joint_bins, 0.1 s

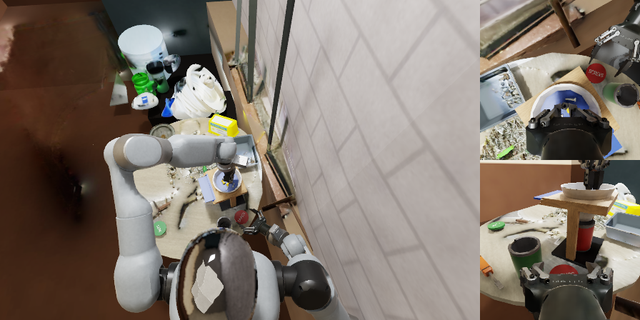R joints -105 58 20 121 4 -12 -27, 295 -61 74, 57 67 -47, 76 -65 0, 85. L joints -53 -83 111 -93 -75 29 38, 431 -9 180, -2 -9 -100, -97 24 0, 16. Camera -13 -34 1281, 45 -1 -89, -2 -100 1

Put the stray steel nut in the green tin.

128 128 128 128 128 128 128 215 122 130 127 127 128 128 136 0
